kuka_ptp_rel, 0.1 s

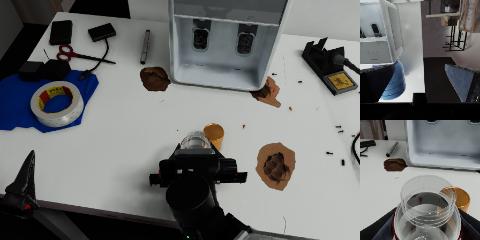R joints 53 117 52 42 41 15, 371 22 80, 94 20 -28, 20 -98 0, 61. L joints 2 4 5 0 1 5, 244 303 200, 100 -3 0, 3 100 6, 88. Camera 70 -3 611, 56 11 -82, 19 -98 0

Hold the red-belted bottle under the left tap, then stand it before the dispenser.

R: PTP_REL {A1 0.00, A2 0.00, A3 0.00, A4 0.01, A5 -0.03, A6 -0.09}
R: GRIP(87.5)
